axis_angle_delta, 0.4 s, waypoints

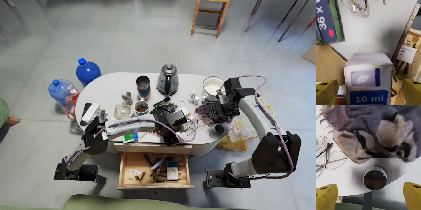R 293 -349 126, 16 2 -99, 17 -99 1, 70. L 195 -91 60, 10 -23 -97, -93 -38 -1, 70. Camera -106 -44 901, 50 3 -87, 4 -100 -1

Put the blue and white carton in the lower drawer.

right position: 0.0 0.0 0.0; rotation: -0.55 -0.25 0.80 0.1
left position: 0.1 -0.1 -1.9; rotation: 0.64 -0.43 -0.63 0.3; gripper: 7.0
